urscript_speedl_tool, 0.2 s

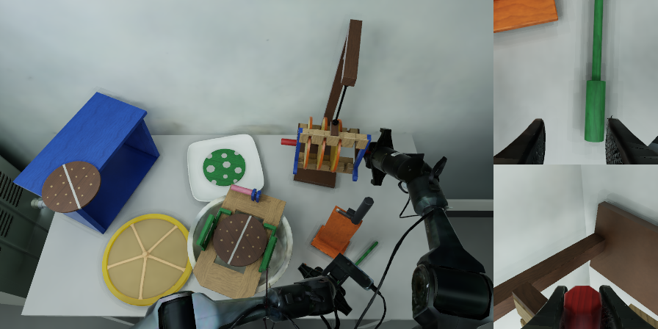R 311 753 490, -14 68 72, -9 72 -69, 17. L 182 866 166, 28 92 27, 69 1 -73, 33. Camera 944, -2 86 51, 100 2 0

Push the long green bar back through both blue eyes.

speedl(in_tool([0.000, -0.018, 0.020, -0.09, -0.18, -0.19]), a=5) # right
rq_move(255) # right
speedl(in_tool([-0.030, 0.038, 0.049, -0.03, -0.10, 0.06]), a=5) # left
rq_move(168) # left
